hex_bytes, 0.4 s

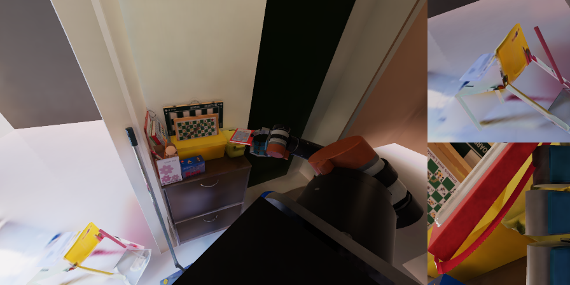R 234 490 776, -93 1 37, -3 -100 -4, 4, tips -100 -71 132, -86 -91 121, -54 -96 104, -30 -111 99. L -583 835 -64, -80 40 44, 51 6 86, 144, tips -105 36 147, -157 205 127, -127 222 126, -95 235 127. Base. Head -42 34. Camera 677, 0 56 83, 100 0 0

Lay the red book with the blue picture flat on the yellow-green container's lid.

6E08197C07FA91F803F9A80080080080080080080080080080080080080080080080080080000E800800800800800800800800800800800800800800800800800
